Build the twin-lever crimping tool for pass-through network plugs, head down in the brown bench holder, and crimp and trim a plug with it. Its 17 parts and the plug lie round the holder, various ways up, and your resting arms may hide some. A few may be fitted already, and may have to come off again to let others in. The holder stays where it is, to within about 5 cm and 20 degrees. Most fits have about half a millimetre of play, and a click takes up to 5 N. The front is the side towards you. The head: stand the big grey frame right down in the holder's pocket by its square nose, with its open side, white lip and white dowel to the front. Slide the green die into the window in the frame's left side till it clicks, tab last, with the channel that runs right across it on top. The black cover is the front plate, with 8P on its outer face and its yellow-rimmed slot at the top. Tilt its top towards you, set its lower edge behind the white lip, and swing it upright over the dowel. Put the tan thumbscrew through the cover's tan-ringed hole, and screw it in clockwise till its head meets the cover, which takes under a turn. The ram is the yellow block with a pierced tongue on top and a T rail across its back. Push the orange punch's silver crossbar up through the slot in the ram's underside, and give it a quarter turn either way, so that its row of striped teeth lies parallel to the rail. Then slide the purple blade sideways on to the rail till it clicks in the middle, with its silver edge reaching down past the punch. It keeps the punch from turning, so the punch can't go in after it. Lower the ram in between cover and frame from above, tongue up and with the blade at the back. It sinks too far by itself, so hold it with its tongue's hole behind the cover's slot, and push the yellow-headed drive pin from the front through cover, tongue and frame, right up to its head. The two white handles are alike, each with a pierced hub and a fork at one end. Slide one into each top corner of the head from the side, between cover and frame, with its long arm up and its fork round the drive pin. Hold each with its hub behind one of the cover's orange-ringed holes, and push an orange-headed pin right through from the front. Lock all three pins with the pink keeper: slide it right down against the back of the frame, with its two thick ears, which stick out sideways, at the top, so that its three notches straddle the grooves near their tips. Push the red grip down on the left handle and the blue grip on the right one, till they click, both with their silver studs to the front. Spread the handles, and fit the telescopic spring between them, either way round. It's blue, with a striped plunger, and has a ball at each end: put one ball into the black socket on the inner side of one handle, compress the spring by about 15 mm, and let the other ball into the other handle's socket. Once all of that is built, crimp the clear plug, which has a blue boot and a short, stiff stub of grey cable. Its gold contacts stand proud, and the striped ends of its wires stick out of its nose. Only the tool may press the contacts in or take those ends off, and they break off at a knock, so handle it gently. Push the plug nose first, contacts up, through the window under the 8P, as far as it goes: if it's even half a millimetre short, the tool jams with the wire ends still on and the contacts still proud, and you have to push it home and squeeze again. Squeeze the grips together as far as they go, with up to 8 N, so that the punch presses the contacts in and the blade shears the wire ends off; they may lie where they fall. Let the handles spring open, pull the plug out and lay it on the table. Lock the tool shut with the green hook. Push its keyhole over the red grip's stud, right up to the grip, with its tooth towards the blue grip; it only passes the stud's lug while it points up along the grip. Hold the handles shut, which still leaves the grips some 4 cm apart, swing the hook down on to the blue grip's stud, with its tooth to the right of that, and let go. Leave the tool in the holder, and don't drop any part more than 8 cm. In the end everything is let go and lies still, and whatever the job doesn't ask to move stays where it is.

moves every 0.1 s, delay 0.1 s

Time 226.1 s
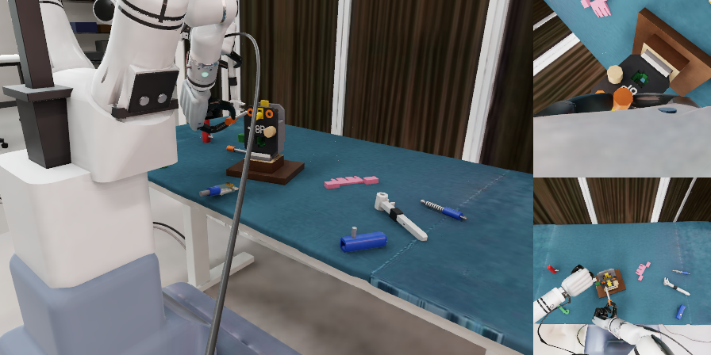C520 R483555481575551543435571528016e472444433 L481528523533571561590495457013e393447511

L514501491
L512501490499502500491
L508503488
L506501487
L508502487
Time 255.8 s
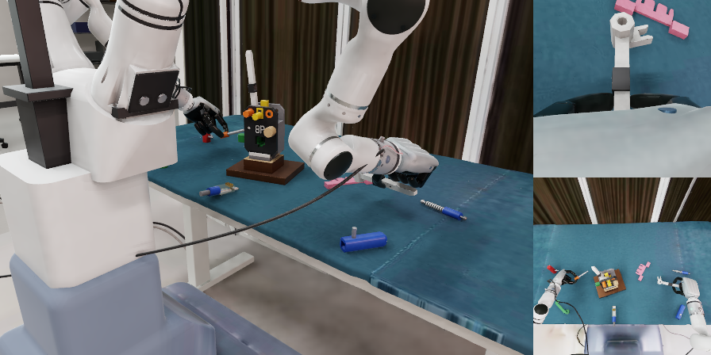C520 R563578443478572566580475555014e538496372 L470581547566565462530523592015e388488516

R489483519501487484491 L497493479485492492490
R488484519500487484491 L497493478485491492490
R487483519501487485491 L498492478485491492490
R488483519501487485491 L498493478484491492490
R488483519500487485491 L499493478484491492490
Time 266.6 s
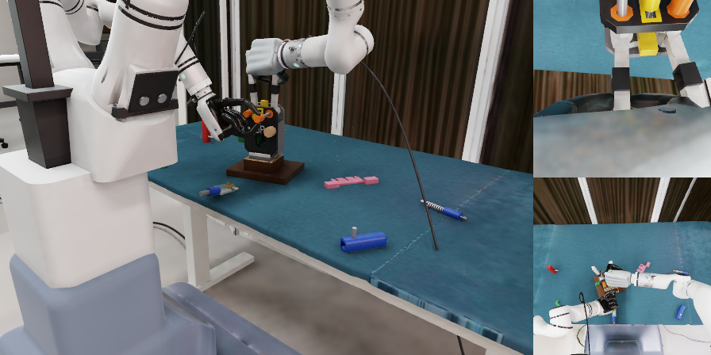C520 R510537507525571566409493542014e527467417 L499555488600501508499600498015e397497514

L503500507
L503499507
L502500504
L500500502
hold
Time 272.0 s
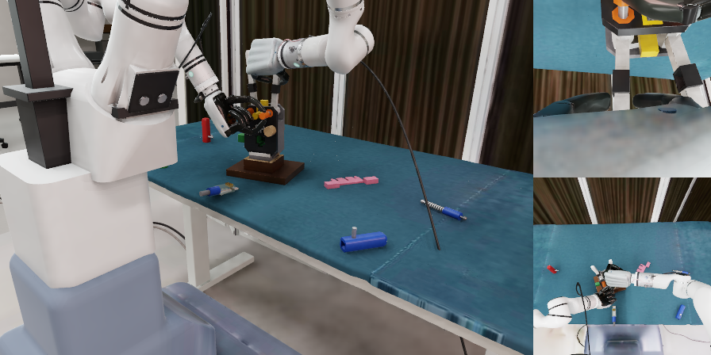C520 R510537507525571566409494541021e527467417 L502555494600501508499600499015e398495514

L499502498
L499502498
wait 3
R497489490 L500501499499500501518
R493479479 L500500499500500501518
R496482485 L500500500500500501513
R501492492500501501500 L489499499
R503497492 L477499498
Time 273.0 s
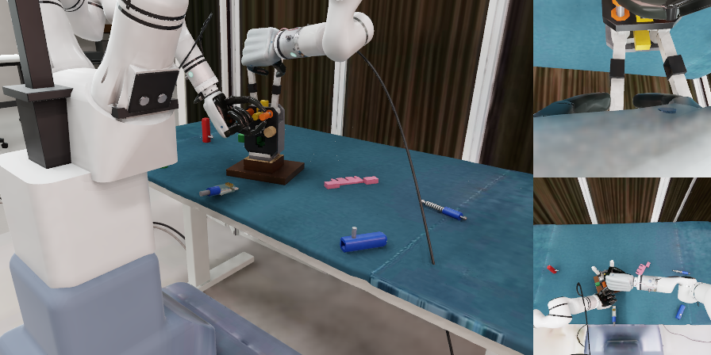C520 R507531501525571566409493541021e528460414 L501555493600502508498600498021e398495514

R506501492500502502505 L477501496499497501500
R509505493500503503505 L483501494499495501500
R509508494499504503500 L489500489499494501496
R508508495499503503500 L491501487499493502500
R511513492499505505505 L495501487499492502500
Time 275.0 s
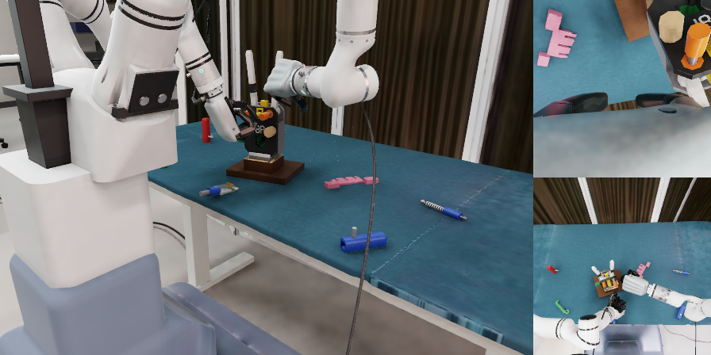C520 R521549488527579555427480565026e535475406 L499557488576517563492598483000e420506503

R502502499 L502500500
hold
hold
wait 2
L502499504
L504498508
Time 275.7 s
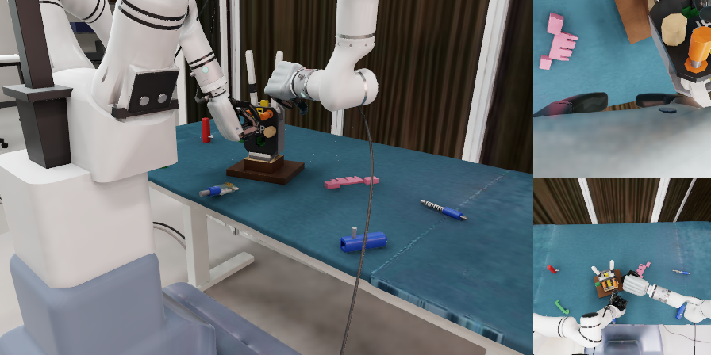C520 R522550488527579554428480566026e535476406 L500557488575518564492598482000e422505503

L505497510
L505498510
L505499509
L504499509
L503499508
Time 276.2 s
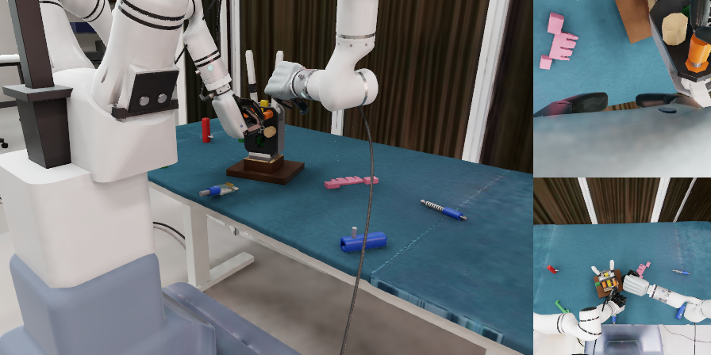C520 R522550488527579554428480566027e535476406 L502556492575518564491598482000e421504504

L503499508
L503500508
L503499509
L501500506
L500499505
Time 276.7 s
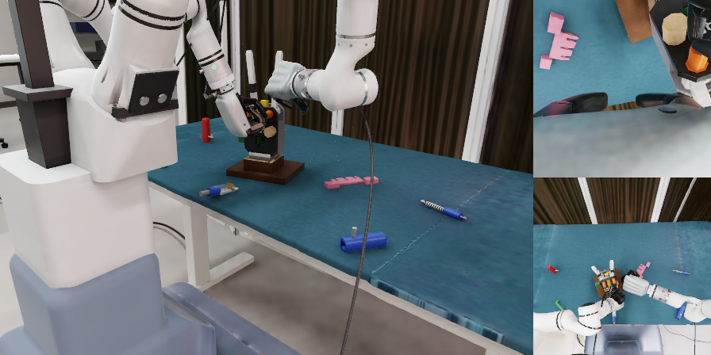C520 R522550488527579554428480566027e535476405 L503556494575519563491598482000e421503504

L500499504
L500500504
L500500504
L499500503
L499500503
L499500502
L500500502
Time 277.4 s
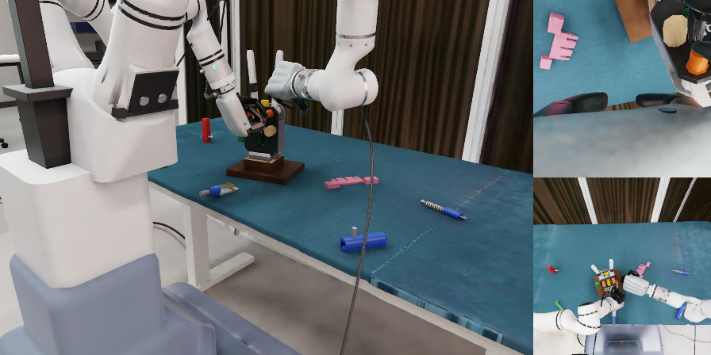C520 R522550488527579554428480566027e535476405 L504556495575518564492598482000e421503504

hold
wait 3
L498500496
L496500492
L492504485502502500514
L491508478503505500506
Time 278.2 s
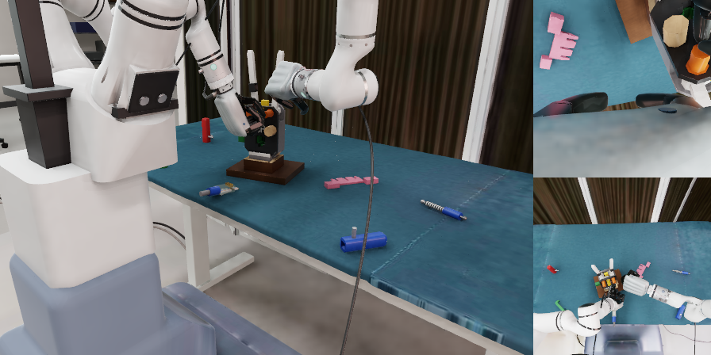C520 R522550488527579554428480566027e535476405 L502556495574517565492598483000e420504504

R505514498497506500505 L487518479506510502500
R511528495494511500505 L485525483510513503500
R506525494494508501505 L489519488506509502500
R507524495495509501505 L489515494506510502506
R510528495495512500505 L486514501509513502506
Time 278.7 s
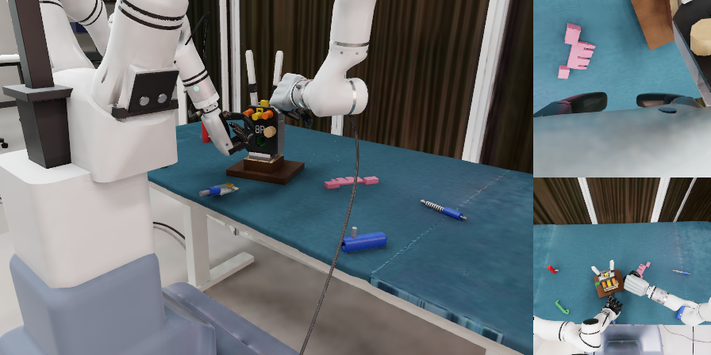C520 R526558487534582546436484575028e535479405 L496564490582512556487599497003e418507503

R505525494495509501500 L487512502507509502500
R505524495495509502505 L488508505507508502500
R509529495494511501505 L486508508509512503500
R505525494495508501505 L487508507507509503500
R506524495495509501505 L488506509507509503505
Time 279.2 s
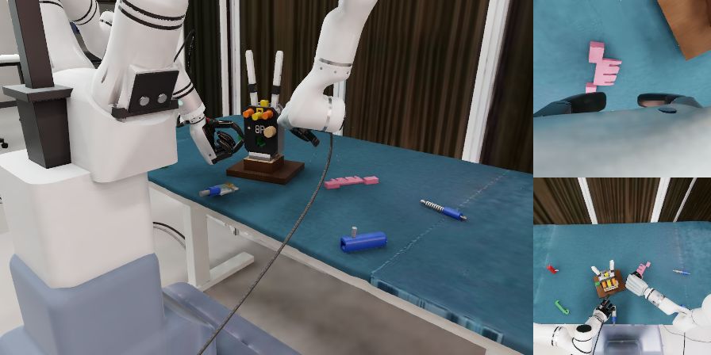C520 R531570484542585532451491587030e534486406 L489569494590508542484597516003e411506507

R511529495494512500505 L486505511509512504505
R506524495495508501505 L487504510506508503500
R505524495496508501505 L488504510506508503506
R510529495495512500505 L487504513509512504506
R505524495495509501505 L488503512507508503500
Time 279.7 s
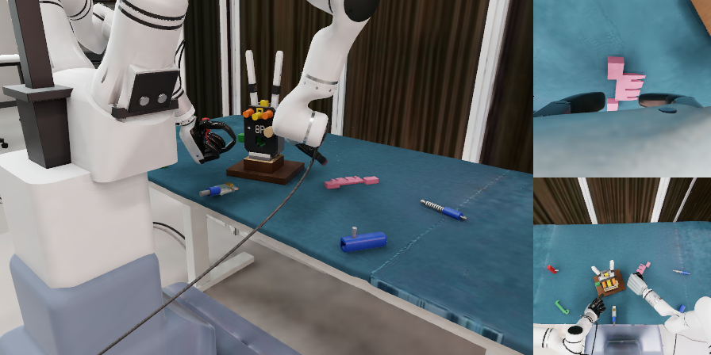C520 R537582482547586518467499594032e532493407 L483572501596508528482593533005e404502511

R499510498498503502500 L488502513507509503505
R498501501e501502496 L487502516509513505505
R498501501 L485502522511513508505
R498501500 L489502520511512509505
L491502518510512510508
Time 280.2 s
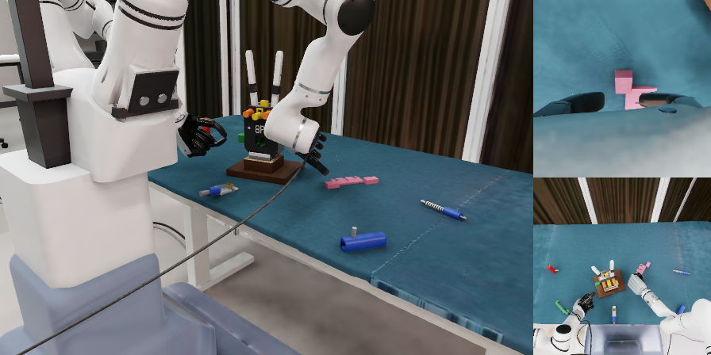C520 R537586481547588513472501596033e531497407 L476573511598515511482583553008e398493515

L492502517510513510507
L492502517510512510507
L492502517510512510505
L493502517510512510507
L492502517510512510506
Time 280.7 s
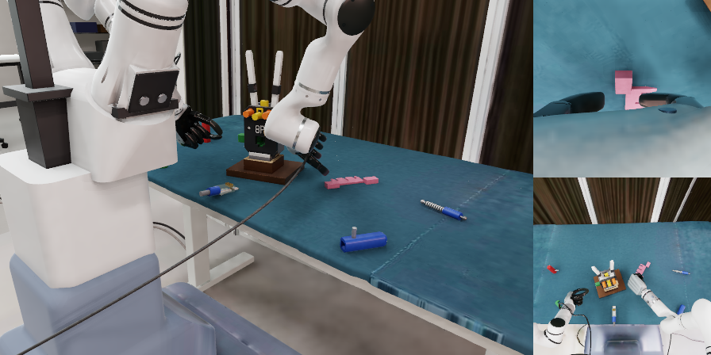C520 R537586481546588513472501596033e530497407 L471574521594532494482567572015e399483517

L492502517509512510505
L493502517509512510505
L493502518509512510508
L493502517509512511508
L494501517510512511507
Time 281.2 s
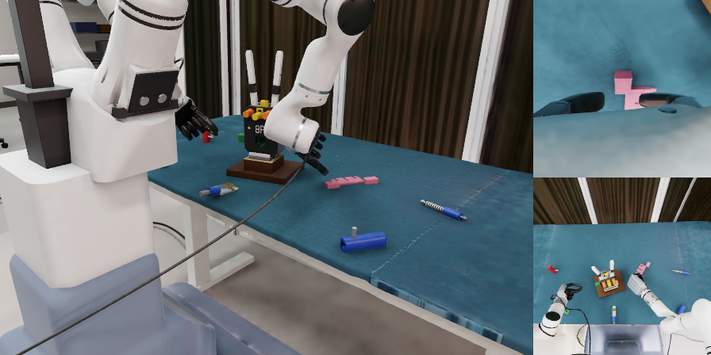C520 R537586482546588513472501596033e530497407 L467575532583552482488549586020e402476517

L494501517510512511505
L494502517509512511506
L495502517509512511506
L496501517509511512506
L495501517509511512505
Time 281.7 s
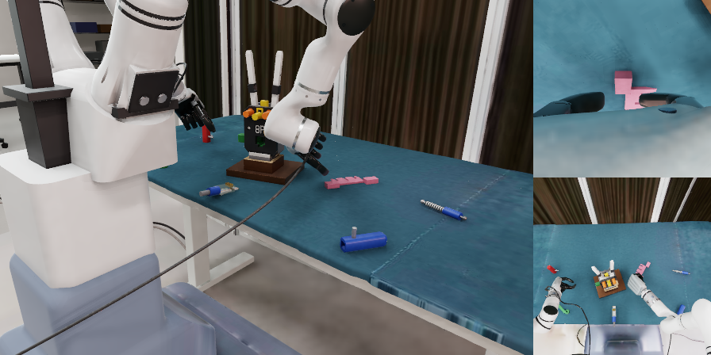C520 R537586481546588513472501596033e531497407 L463575542566572477499531595025e406471516

L496500517508511512507
L495501517508511512506
L497500517509511512507
L496501517509511513506
L498501515508511513506
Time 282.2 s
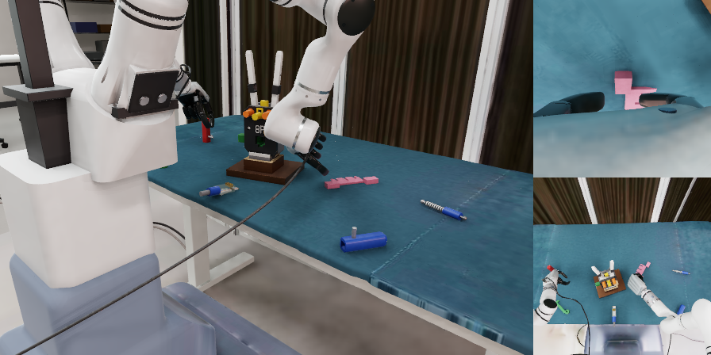C520 R537586481546588513472501596033e531497407 L460575553543588481513515598031e411468515

L497502516508510513505
L498501516508510513508
L498501515508510513507
L498501515508510513506
L498502515507510514500
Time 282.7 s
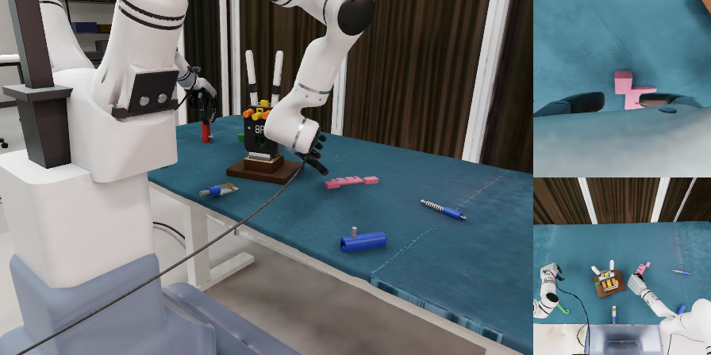C520 R537586481546588513472501596033e531497407 L458574564518598491529503596036e418468512

L499501515507510514500
L500500515508510513500
L499501515508510514500
L499501515508510514500
L500500515508509514500
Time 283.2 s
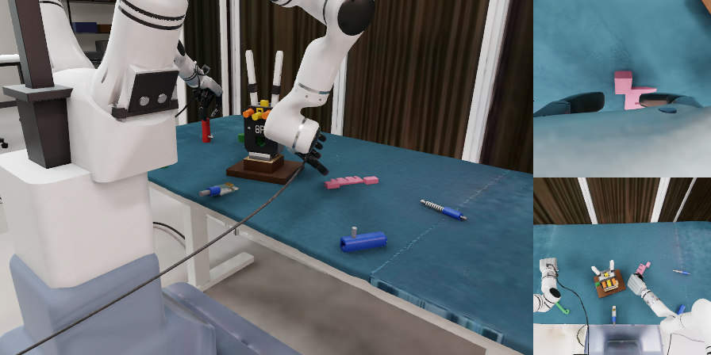C520 R537586481546588513472501596033e531497407 L456572574492599507545498589037e424470510

L499500515508509514500
L501502506504506508500
L501503505503505507500
L500502508504506509500
L501501508504506509500
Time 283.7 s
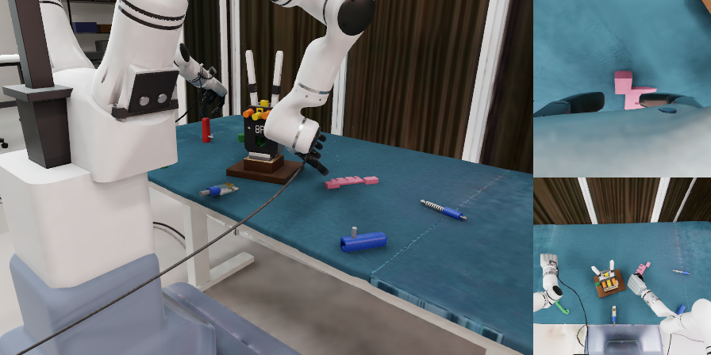C520 R537586481546588513472501596033e531497407 L456571582475595520556497583037e427474508

L501502503502503506500
L501503501501503504500
L500503502502503505500
L499502504503504506500
L500503503502503505500
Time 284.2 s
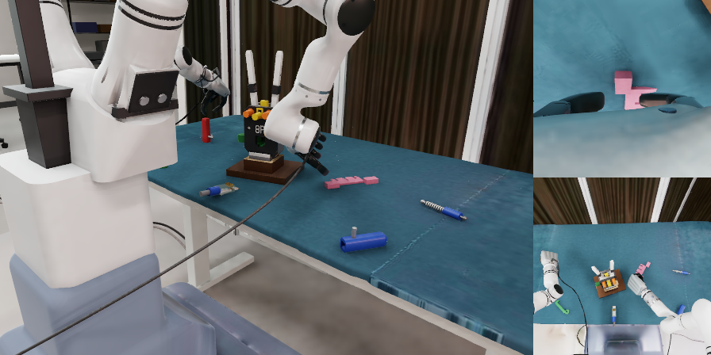C520 R537586481546588513472501596033e531497407 L456570585467590528562498579037e429477507

L500502504502503506500
L499504502501502504500
L500504499
L499504497
L499504497
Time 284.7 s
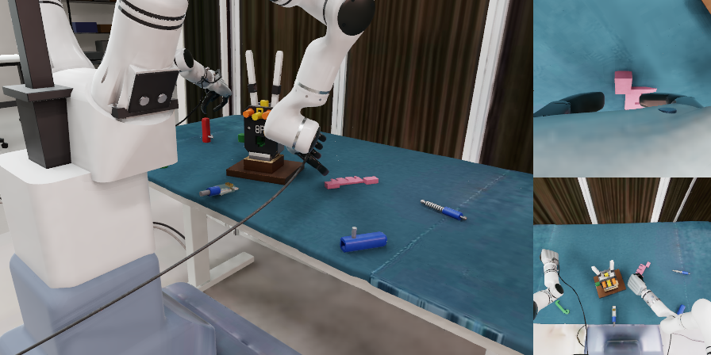C520 R537586481546588513472501596033e531497407 L456570588463587533565498576037e430479506

L499504497
L499504497
L499503497
L499502498
hold
hold
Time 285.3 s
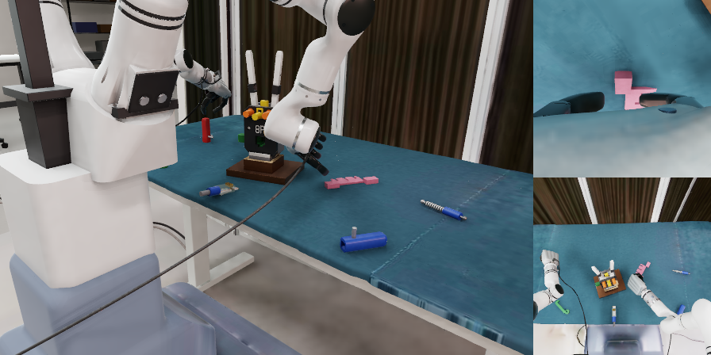C520 R537586481546588513472501596033e531496407 L455570587463587532565499576037e430479506

hold
R504502501498500507500
R508504502496500514500
R514502504495500514500
R513502504495499514500
R512503504495498515500
R513503504495498514500
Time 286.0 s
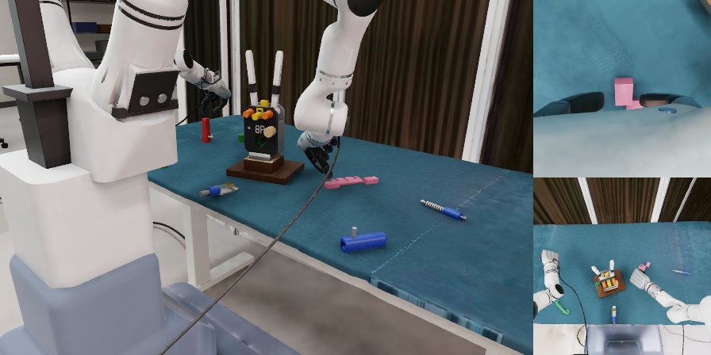C520 R540588482520598506473500596034e533490406 L455570587463587532565499576037e430479506

R512503503495498512500
R510504503495498511500
R507506502496498506500
R502508501498497502500
R498510501
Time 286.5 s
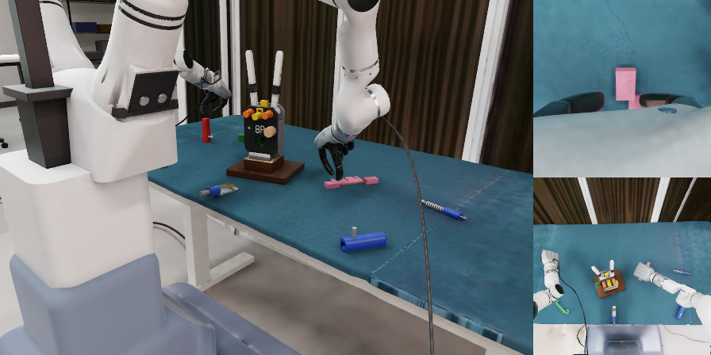C520 R545590483499600499472501596034e532490408 L455570587463587532565499576037e430479506

R498510501
R498509499
R499507500
R499507500
R498508500
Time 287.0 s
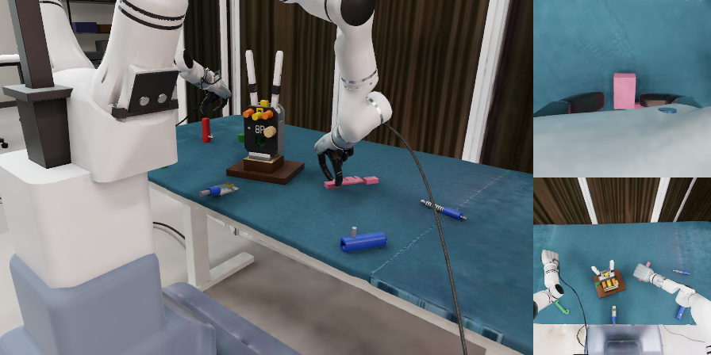C520 R545594484499600499471501596034e531495408 L455570587463587532565499576037e430479506

R498507500500500500483
R499505500500500500483
R499502500500500500472
R500501500500500500482
R499501500500500500485
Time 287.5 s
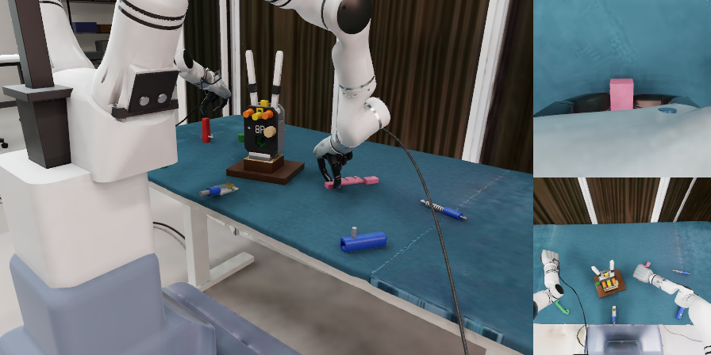C520 R545596484499600499471501596020e530497408 L455570587463587532565499576037e430479506

R499501500500500500485
R499500500500500501485
hold
hold
hold
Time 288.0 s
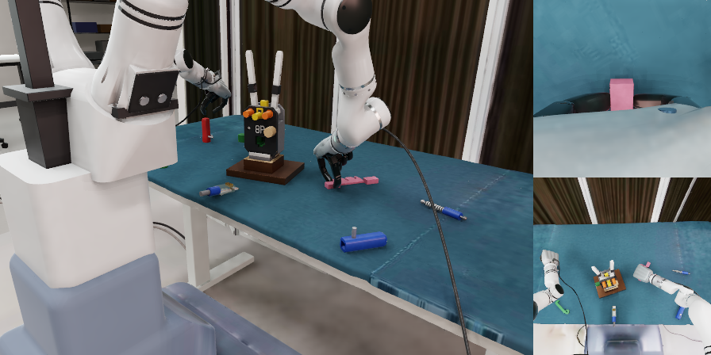C520 R545596484498600499471501596020e530496408 L455570587463587532565499576037e430479506

hold
R500487500
R500474500
R501469503500502501490
R499473502499503502490
R493480499498503505490 L504496486496503497500
R490482499497504508490 L508491472493506494500
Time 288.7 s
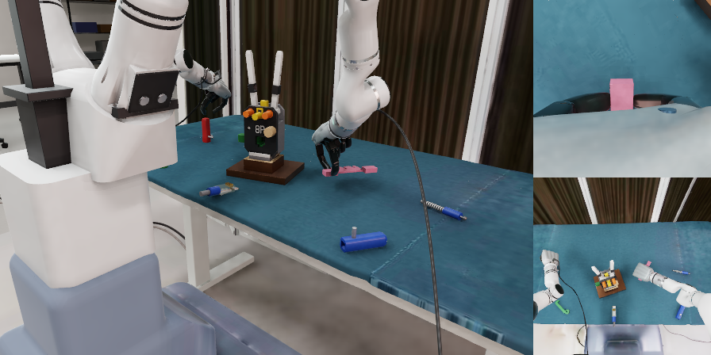C520 R542587483495600496472502596020e533485408 L456571586464588531565500576037e429477506

R490485499497504507490 L509487471493507493500
R488484499496504508490 L509486472493507493500
R484483497495506510490 L509486470492507493500
R486484498495504508490 L508486473493506493500
R485483497495505510490 L507485474492506492500
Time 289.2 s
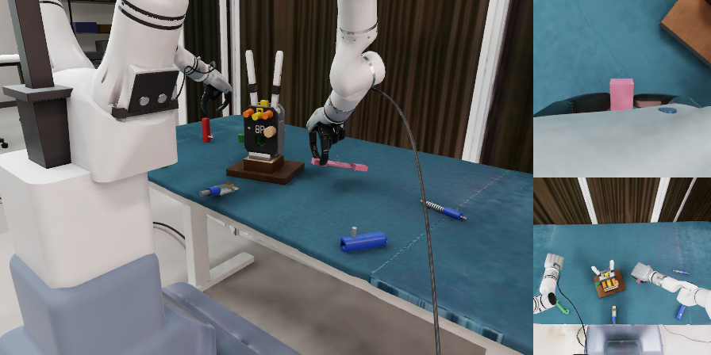C520 R535580481478597490480506598020e533474409 L460566570478595522574502567037e423464509

R484482497495505510490 L507484472491507491500
R486484497496504508490 L505484476493506493500
R486484497495504509490 L505483475493506493496
R483483496494506511490 L506482472491507492500
R487485497496504507490 L505484478493506493500
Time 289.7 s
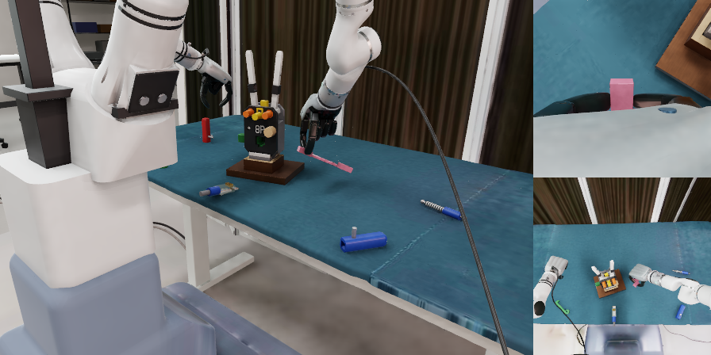C520 R525572478458589484488512599020e532465411 L464559556493599509582500558037e412454511

R486485497496504508490 L504483479493505493500
R483483495494505511490 L506481474491507492500
R485485497496503508490 L504483478493506493500
R486485497496503508490 L503483479494506493500
R482483496494506511490 L506482474492507492500
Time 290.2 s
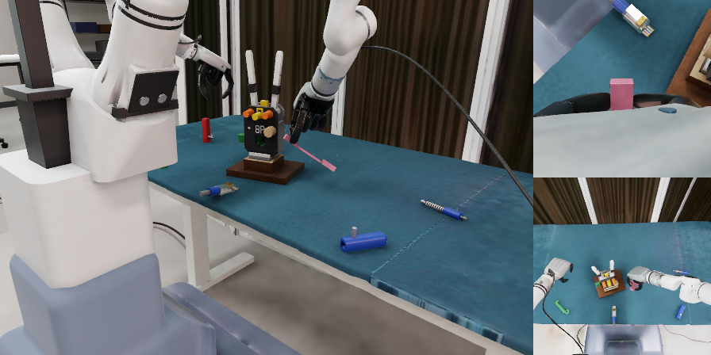C520 R517565476441578480494520598020e529458412 L467551543507600494587497549037e399448511

R485485497496504508490 L505483478493506493500
R485485497496503508490 L504483479493506493495
R483483496495505510490 L505482474492507492495
R485485497496503508490 L504484479494506494500
R484485497496504509490 L504485478494506494500
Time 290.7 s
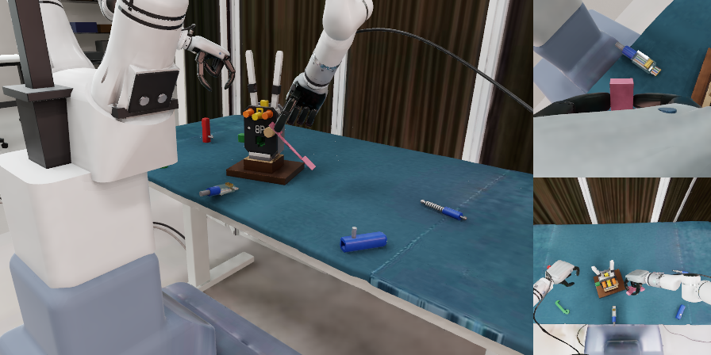C520 R508558474426564480499529596020e525452413 L470542529519596477592491539035e388446510

R482484495495505510490 L506483474492507492500
R484485496496504509490 L505485477494507493500
R485485497496504509490 L505488477495506493500
R484484496495504510490 L508488472493507492500
R483485496496503509490 L508489471492507493500
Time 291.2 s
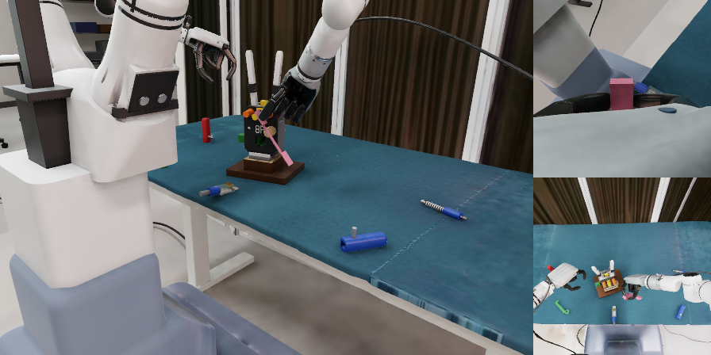C520 R499551471414547482502537593020e522448414 L474535516527589462594484530035e382447510

R484486496496504509490 L509493471494506493500
R484485496495505510490 L511496469494506493500
R484485497496504509490 L512498464492506493500
R490490498498502505490 L508498477495504495500
R496495500 L508501477496503496500
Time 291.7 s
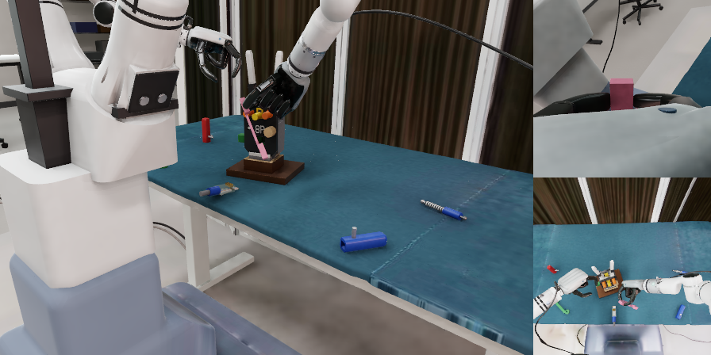C520 R491544469406531486502545589020e520445415 L478533501532580449595477523035e382453513

R500498501 L511503472495504495500
R500498501 L513503466493505495500
R501498501 L509502478496503496500
R501498501 L507501482496502497500
L507501483496502497500
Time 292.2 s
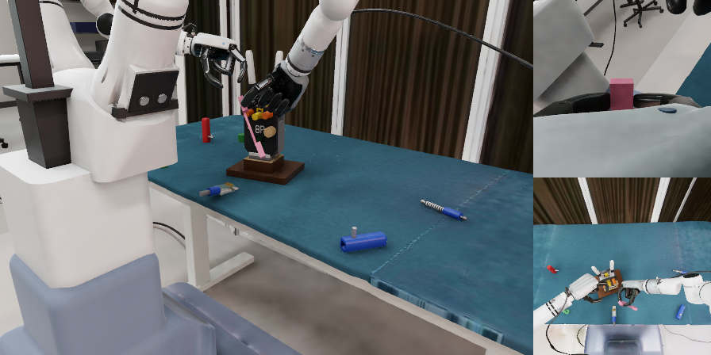C520 R491544469406530486502546589020e520444415 L483534489533574441594472519035e385461515

L507501483497502497500
L506500486498502497500
L505500489497501497500
L504500493
L503500496
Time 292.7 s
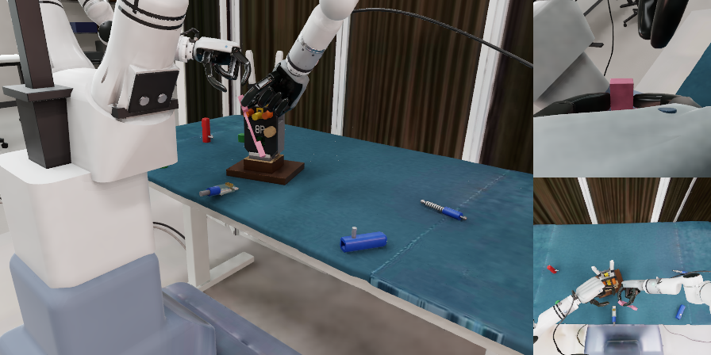C520 R491543469406530486502545589020e520444415 L485535481534569437594470517035e387467517

L503499495499501499500
L503499493
L504500494499501498500
L504500495
L502499497
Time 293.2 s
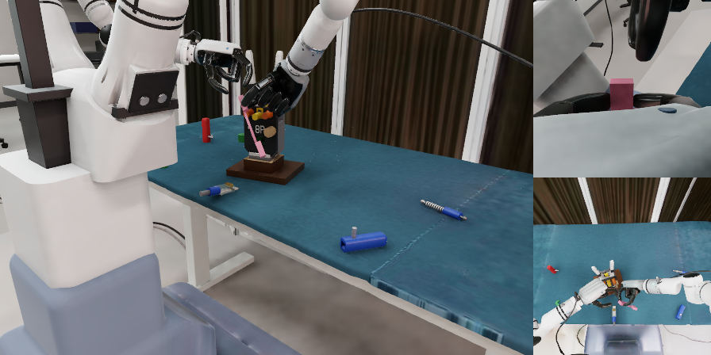C520 R491543469406530486502545589020e520444415 L486536478534568435593469517035e388469517

hold
L501498501
L501499502
L501499501
hold
hold
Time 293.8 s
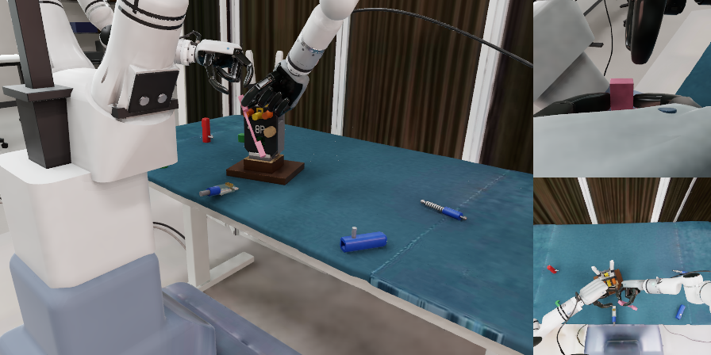C520 R491543469406530486502545589020e520444415 L487536478535567435593468517035e389470517

hold
L503504496
L505509491
L506511489
L505509490
L504507492
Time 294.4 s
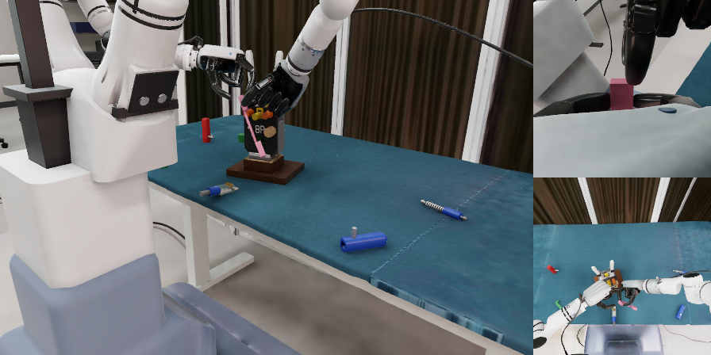C520 R491543469406530486502545589020e520444415 L489539475535568435593468517035e390474518

L502504495
L502505496
L502506496
L502506495
L502506495501500501500
